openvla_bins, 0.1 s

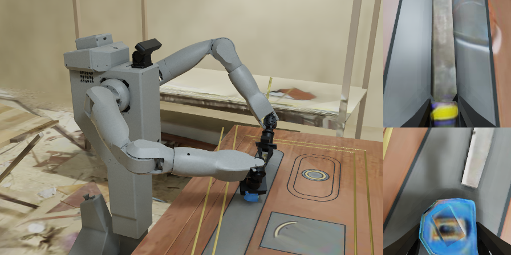R 246 271 1708, 1 57 82, 100 -2 0, 56. L 349 169 2008, -21 93 -31, -95 -13 27, 28. Base. Camera 869, 0 -94 -34

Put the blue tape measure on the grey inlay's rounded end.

128 126 127 128 128 128 42 129 130 122 128 133 126 0 128 128 128
